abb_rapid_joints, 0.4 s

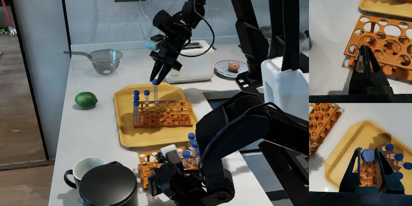R joints 24 100 -57 -9 5 -17, 400 -144 212, 51 41 -76, 63 -78 0, 20. L joints -9 140 -52 -69 -52 34, 430 120 67, 38 -88 -30, -92 -39 -4, 0. Camera 491 745 658, -8 -85 -51, -100 10 0
T_ROB_R: MoveAbsJ [23.9,99.7,-57.0,-8.5,5.2,-16.8], vmax, fine, tool0;
T_ROB_R: g_MoveTo 20.4;
T_ROB_L: MoveAbsJ [-8.8,139.7,-52.4,-69.2,-51.6,34.1], vmax, fine, tool0;
T_ROB_L: g_MoveTo 0.0;

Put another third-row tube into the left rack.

T_ROB_R: MoveAbsJ [41.0,104.7,-63.8,-6.9,-6.1,-10.3], vmax, fine, tool0;
T_ROB_R: g_MoveTo 9.8;
T_ROB_L: MoveAbsJ [-8.6,141.0,-52.0,-68.1,-51.1,33.9], vmax, fine, tool0;
